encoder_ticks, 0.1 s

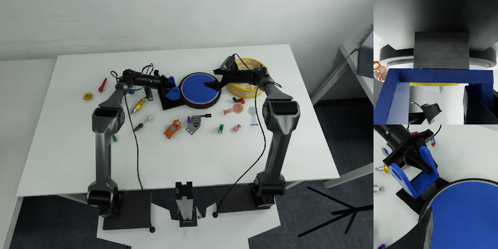R joints -5 124 -89 76 59 -97, 503 -147 134, 38 80 -46, 83 -52 -21, 100. L joints -8 144 -117 -67 61 -79, 531 42 68, 20 -84 -51, 97 23 0, 9. Camera -144 -4 924, 46 -1 -89, -6 -100 -1
1991,3456,1032,2908,2716,946,100,1963,3686,711,1285,2742,1146,9

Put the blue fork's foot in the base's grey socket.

1991,3456,1032,2908,2716,946,100,1963,3687,709,1285,2743,1146,0
